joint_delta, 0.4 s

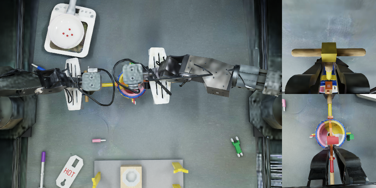R joints -15 7 14 12 41 -26, 87 -4 122, -2 47 -88, 100 7 1, 6. L joints 18 -14 53 -14 21 25, 79 159 65, 4 -49 -87, 100 6 1, 14. Camera 0 7 849, 7 0 -100, 0 -100 0

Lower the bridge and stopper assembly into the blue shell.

R500504500500495504494 L503501500501500499488
